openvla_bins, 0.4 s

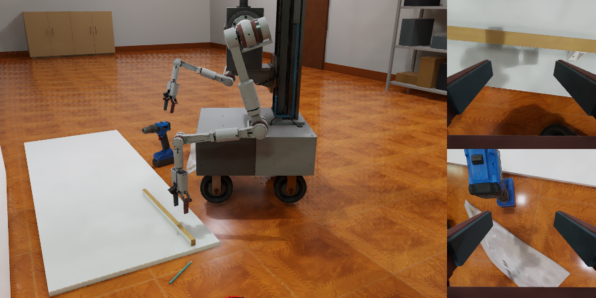R -355 -240 2526, -21 96 18, -59 -27 76, 78. L -190 270 1763, 1 94 35, -60 -28 75, 77. Base. Camera 960, 0 -94 -34

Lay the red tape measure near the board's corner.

128 128 128 128 128 128 254 128 128 128 128 128 128 254 122 143 133
